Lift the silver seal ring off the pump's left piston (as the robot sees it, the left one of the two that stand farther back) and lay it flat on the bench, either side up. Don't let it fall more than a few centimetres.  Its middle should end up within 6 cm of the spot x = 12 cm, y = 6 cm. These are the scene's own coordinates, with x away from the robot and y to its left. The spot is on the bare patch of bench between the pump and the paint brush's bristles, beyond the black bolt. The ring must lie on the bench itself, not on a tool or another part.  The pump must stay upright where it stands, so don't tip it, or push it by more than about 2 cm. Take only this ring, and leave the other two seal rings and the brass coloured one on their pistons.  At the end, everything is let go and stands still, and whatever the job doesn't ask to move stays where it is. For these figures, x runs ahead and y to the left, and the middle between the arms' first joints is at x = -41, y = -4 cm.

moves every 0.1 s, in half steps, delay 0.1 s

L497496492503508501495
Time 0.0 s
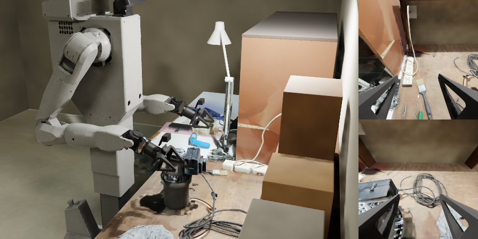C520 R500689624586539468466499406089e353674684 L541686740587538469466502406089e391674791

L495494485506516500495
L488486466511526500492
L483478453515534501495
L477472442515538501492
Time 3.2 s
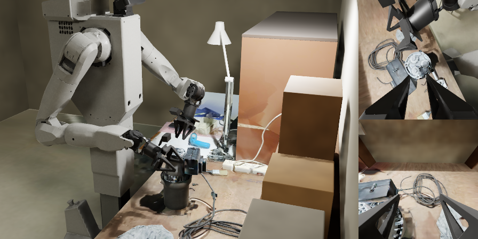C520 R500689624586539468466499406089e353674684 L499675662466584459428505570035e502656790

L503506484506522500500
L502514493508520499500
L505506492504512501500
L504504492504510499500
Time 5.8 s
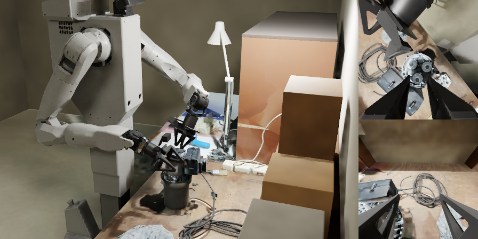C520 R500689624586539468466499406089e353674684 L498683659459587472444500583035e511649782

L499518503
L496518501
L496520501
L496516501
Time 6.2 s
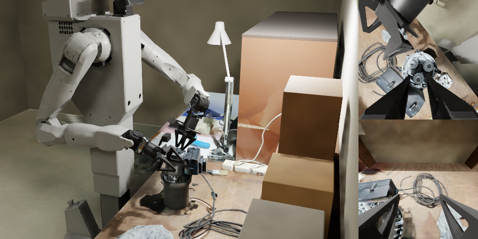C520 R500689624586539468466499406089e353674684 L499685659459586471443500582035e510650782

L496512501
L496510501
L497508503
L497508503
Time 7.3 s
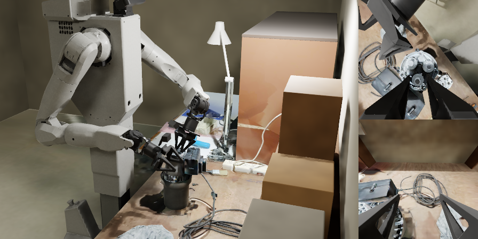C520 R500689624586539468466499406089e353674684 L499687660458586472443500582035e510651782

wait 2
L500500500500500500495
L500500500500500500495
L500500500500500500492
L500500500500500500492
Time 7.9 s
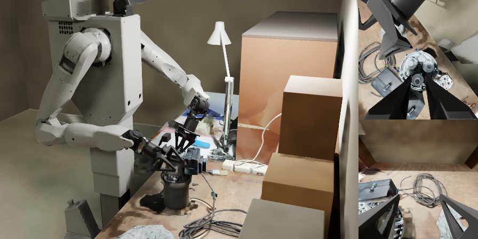C520 R500689624586539468466499406089e353674684 L499687660458586472443500582028e510651782

L500500500500500500492
L500500500500500500492
L500500500500500500495
L500500500500500500495
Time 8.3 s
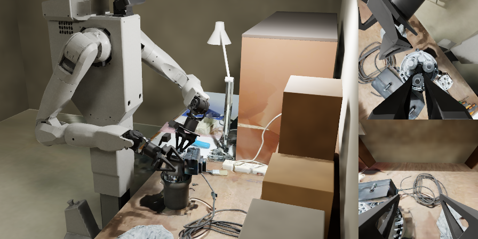C520 R500689624586539468466499406089e353674684 L499687660459587472443500582024e510651782

L500492500500500500506
L500486500
L502478499
L500472500
L500466500
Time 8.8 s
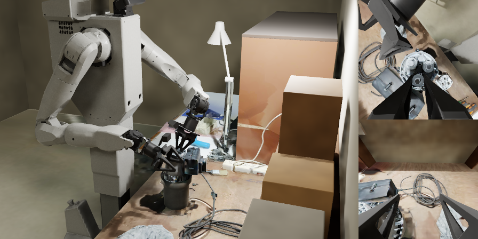C520 R500689624586539468466499406089e353674684 L499686660459587472443500582024e510650782

L500464500
L500470500
L502474499
L504484501
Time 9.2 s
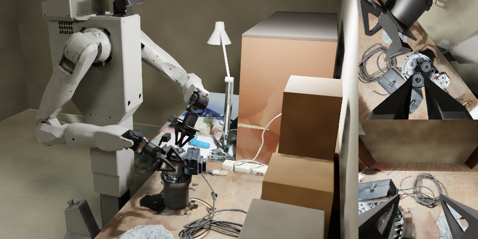C520 R500689624586539468466499406089e353674684 L498681660459587472444500583024e511649782

L504490501e510488505
L503494501e510488505
L504494501
L504494499
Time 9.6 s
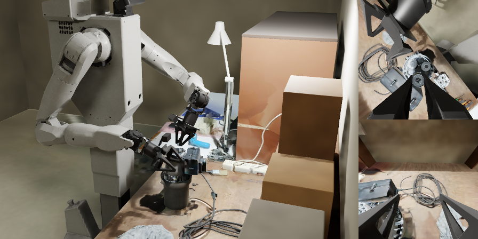C520 R500689624586539468466499406089e353674684 L498680660458587472444500583024e512648782

L502496499
L502496499
L502496499
hold
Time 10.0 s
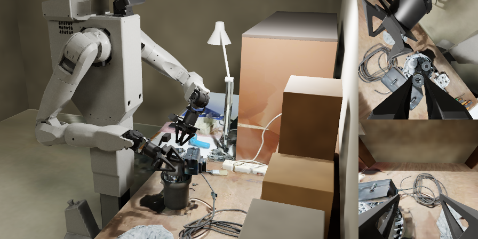C520 R500689624586539468466499406089e353674684 L499679659459587472443500582024e513647782

hold
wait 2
L510498511500492500500
L519496523500486500500
L537496542500482500500
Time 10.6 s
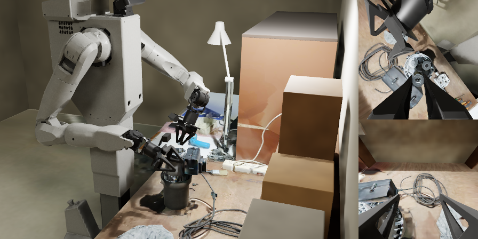C520 R500689624586539468466499406089e353674684 L500678661460587470440500580024e513647785

L548500555500478500500
L552502560501478502500
L552510560503478501500
L553518557503478501500
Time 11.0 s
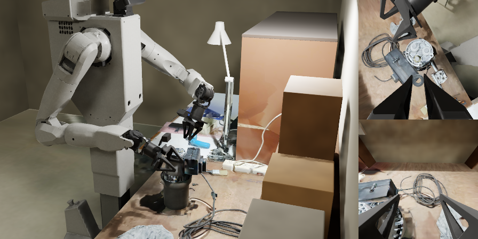C520 R500689624586539468466499406089e353674684 L511678671465587464429500570024e511646796

L549520554500478500500
L548528555501478502500
L547534553503478501500
L546538549503478501500
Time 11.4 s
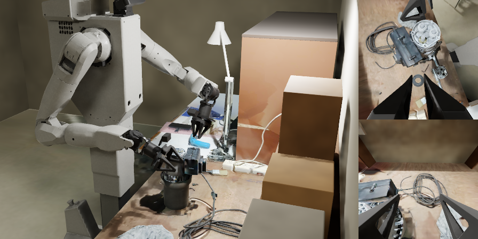C520 R500689624586539468466499406089e353674684 L521681680471587459419501559024e507646806

L546546545501478502500
L545552543501478502500
L544558544503478503500
L535562538501478504500
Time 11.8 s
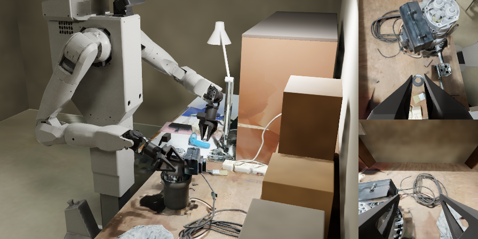C520 R500689624586539468466499406089e353674684 L530689688478587455411501546024e502647813

L536564534501478502500e461526516
L531568531501478502500
L523576528501478504500
L519578523501478504500
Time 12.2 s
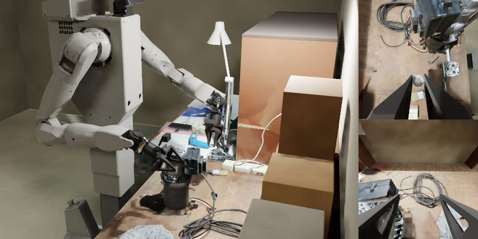C520 R500689624586539468466499406089e353674684 L539700694486587452405502531024e496651816

L516578520501480504500
L514576514501480502500
L510576511501478502500
L507578508499478504500
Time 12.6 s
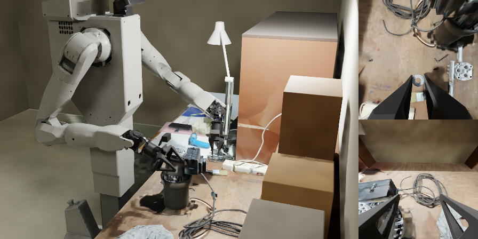C520 R500689624586539468466499406089e353674684 L544714698494587451401502516024e490656816

L502582506499480504500
L501582504499480503500
L499582503499480503500
L496582501499478504500
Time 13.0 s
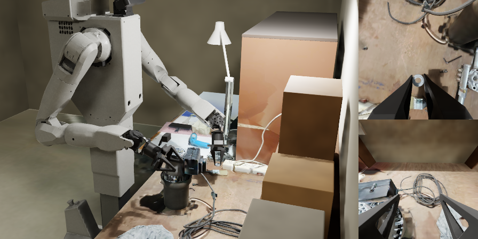C520 R500689624586539468466499406089e353674684 L547729700501587450400502500024e483662813

L493582498499476504500
L492570496499480503500
L487562494499486504500
L488552496499490504500
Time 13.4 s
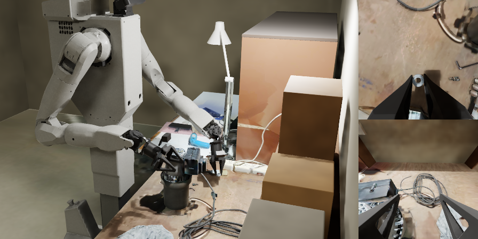C520 R500689624586539468466499406089e353674684 L547742700507587451401500487024e477668808

L496542495498492501500
L496530495
L494528496
L494524496
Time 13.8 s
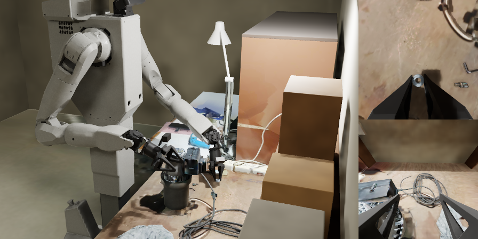C520 R500689624586539468466499406089e353674684 L547748700509587451401500483024e475670806

L495522498
L497518497
L496518495
L494518496
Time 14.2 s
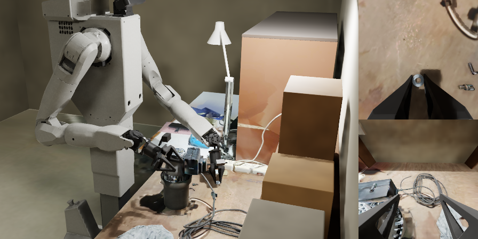C520 R500689624586539468466499406089e353674684 L548751700509586451402500483024e474670804

L494518494
L494512496
L494508496
L495506498
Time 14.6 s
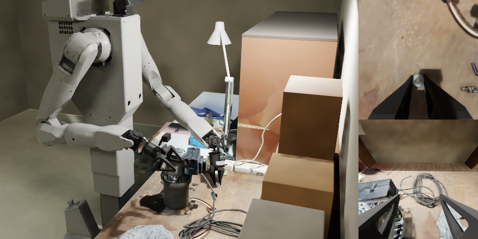C520 R500689624586539468466499406089e353674684 L547753700508586450402500483024e474671803

L495506498
L497506497
L496506495
L494506496
L495506498
L495506498500500500518
L495506498502500499518
L497506497502500499513
L494506496
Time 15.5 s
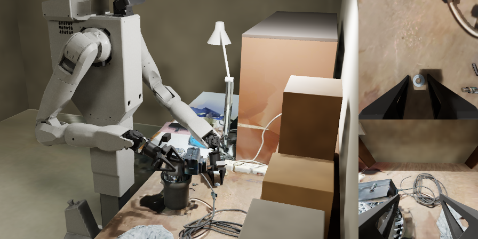C520 R500689624586539468466499406089e353674684 L548753700509586450402500482041e474671803

L495506498
L495506498
L495506498
L495490498
L495474498
L495444510
